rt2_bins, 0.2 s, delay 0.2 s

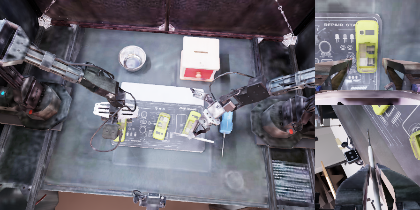R -96 -116 92, -50 67 -55, 33 -44 -84, 7. L -44 155 47, -14 2 -99, 0 100 2, 56. Camera -293 4 865, 37 1 -93, 7 -100 2

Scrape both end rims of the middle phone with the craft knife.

0 128 128 128 128 128 128 255 133 93 127 128 128 111 29
